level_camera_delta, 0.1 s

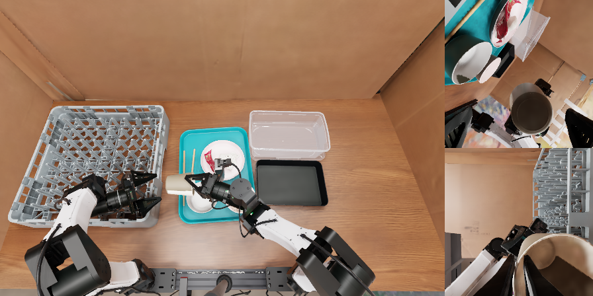R -110 673 228, -93 5 37, 5 100 0, 7. L -228 726 215, 88 26 39, -1 -82 57, 94. Camera 905, -1 90 45, 100 1 0

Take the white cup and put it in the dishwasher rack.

R503506494499499499493 L506501498499502499500
